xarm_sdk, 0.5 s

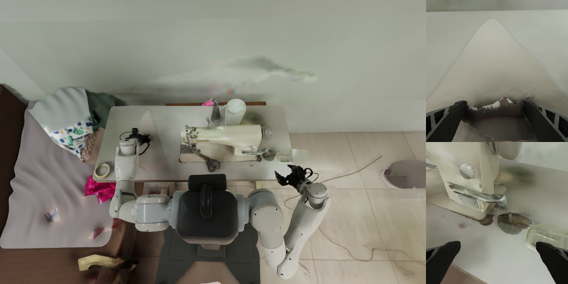R 260 -391 130, 75 35 -57, 42 -91 -1, 82. L 561 424 20, 74 -5 -67, -7 -100 0, 62. Camera -167 -18 1246, 48 -1 -88, -2 -100 -1
right.set_servo_cartesian([259.5, -391.2, 129.7, -179.4, -55.5, 24.3])
right.set_gripper_position(850)
left.set_servo_cartesian([561.2, 423.7, 20.1, 179.8, -48.1, -3.8])
left.set_gripper_position(636)

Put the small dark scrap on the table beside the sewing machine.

left.set_servo_cartesian([561.5, 425.1, 54.3, 179.8, -48.2, -3.9])
left.set_gripper_position(469)
